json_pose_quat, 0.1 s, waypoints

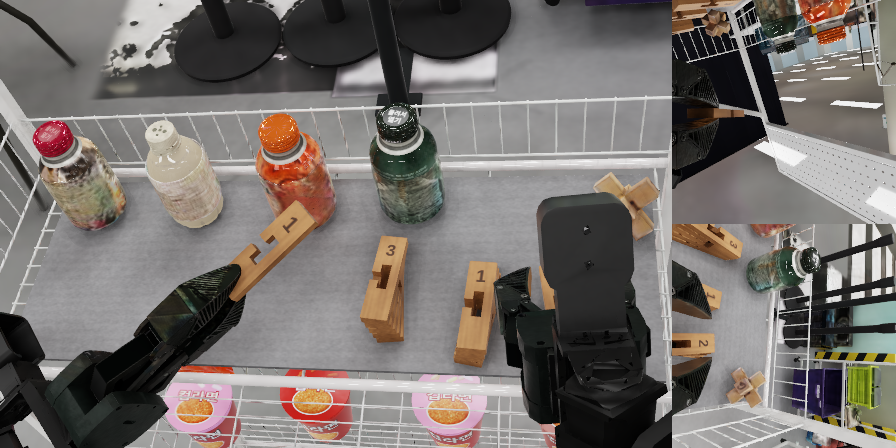R 540 -203 114, 81 12 -57, 13 -99 -2, 36. L 501 46 160, 60 -73 33, -38 10 92, 8. Camera 151 -202 733, 56 24 -79, 14 -97 -19
{"right": {"position": [0.540, -0.203, 0.114], "rotation": [0.039, -0.884, -0.054, -0.462], "gripper": 0.036}, "left": {"position": [0.501, 0.046, 0.160], "rotation": [0.730, 0.564, 0.133, 0.363], "gripper": 0.008}}

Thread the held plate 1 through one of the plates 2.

{"right": {"position": [0.539, -0.207, 0.107], "rotation": [0.042, -0.887, -0.043, -0.457], "gripper": 0.035}, "left": {"position": [0.502, 0.050, 0.160], "rotation": [0.732, 0.566, 0.130, 0.356], "gripper": 0.000}}
